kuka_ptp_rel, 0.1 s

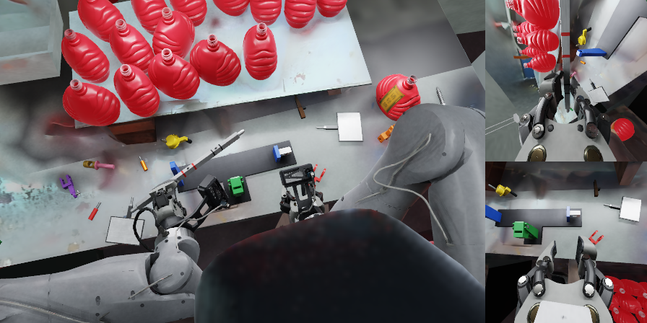R joints 19 -80 -68 -126 96 24 -78, 368 -147 126, 79 1 -61, 0 -100 -1, 39. L joints 4 -49 24 -131 85 32 -86, 408 138 228, 84 3 -54, -52 -24 -82, 12. Camera 163 35 1042, 31 -8 -95, -26 -97 0

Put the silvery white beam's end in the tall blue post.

R: GRIP(39.6)
L: PTP_REL {A1 0.68, A2 -2.24, A3 1.52, A4 2.25, A5 3.07, A6 -0.20, A7 1.10}
L: GRIP(0.0)
